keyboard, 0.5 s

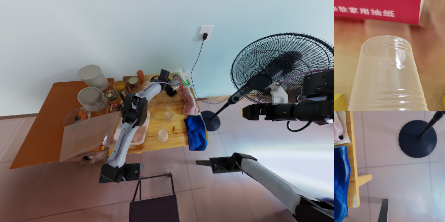R 406 359 190, -2 89 45, 100 -1 7, 94. L 71 611 529, 55 70 45, 49 15 -86, 78. Camera 638, 3 89 46, 100 -3 0

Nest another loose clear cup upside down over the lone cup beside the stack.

L> d1 f5 w2 x5
